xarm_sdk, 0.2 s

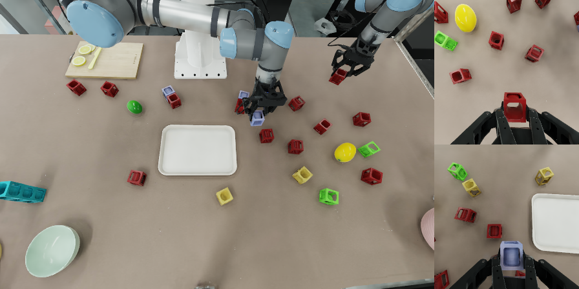R 418 218 92, 24 0 -97, 3 -100 1, 45. L 231 605 125, 0 0 -100, -59 -81 0, 45. Camera 804 10 700, -41 7 -91, 5 100 5
right.set_servo_cartesian([418.3, 218.1, 91.7, 179.7, -13.8, 1.6])
right.set_gripper_position(441)
left.set_servo_cartesian([230.6, 604.5, 125.1, -179.7, 0.0, -35.9])
left.set_gripper_position(441)

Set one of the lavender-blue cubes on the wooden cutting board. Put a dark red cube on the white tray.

right.set_servo_cartesian([412.5, 130.3, 95.7, 179.7, -13.8, 1.0])
right.set_gripper_position(50)
left.set_servo_cartesian([230.7, 604.5, 124.9, -179.7, 0.0, -35.8])
left.set_gripper_position(50)
